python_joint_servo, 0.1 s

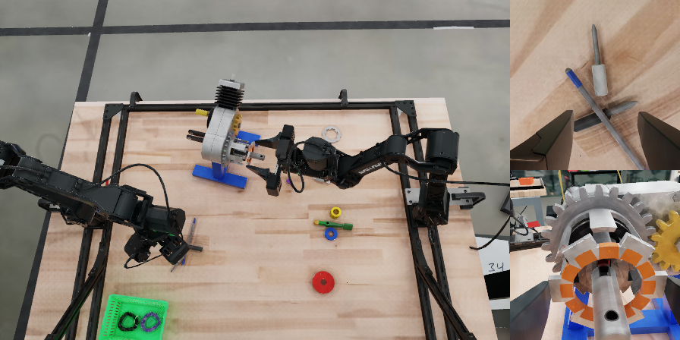R joints -15 110 41 60 1 0, 136 9 154, 28 95 -14, 96 -28 0, 69. L joints -13 75 37 -36 10 117, -86 231 71, -22 -23 -95, 64 70 -32, 39. Camera -276 -16 1053, 38 2 -92, 0 -100 -3
right.servo_j([-0.268, 1.926, 0.723, 1.046, 0.011, -0.008])
right.gripper.move(0.069)
left.servo_j([-0.224, 1.315, 0.638, -0.620, 0.173, 2.042])
left.gripper.move(0.039)

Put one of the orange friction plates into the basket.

right.servo_j([-0.259, 1.940, 0.739, 1.045, 0.024, -0.008])
right.gripper.move(0.058)
